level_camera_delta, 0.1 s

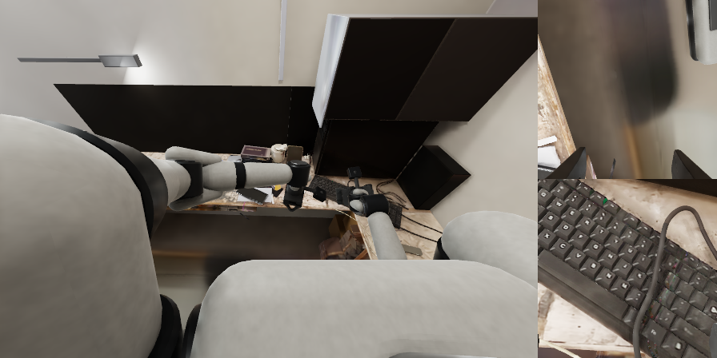R 346 561 466, 16 65 74, 98 -21 -2, 89. L 92 550 393, 0 100 0, -24 0 -97, 45. Base. Camera 693, 0 72 70, 100 0 0

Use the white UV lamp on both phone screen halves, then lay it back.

R500500500 L500500500500500500501 B510500500
